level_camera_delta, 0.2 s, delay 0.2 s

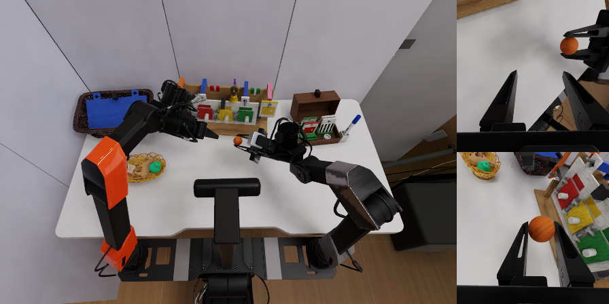R 34 677 432, -86 29 43, 31 -38 87, 29. L -57 651 435, 66 73 18, 71 -53 -46, 55. Camera 855, 0 87 50, 100 0 0

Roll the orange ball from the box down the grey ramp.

R450505507507490501471 L500500500500500500501
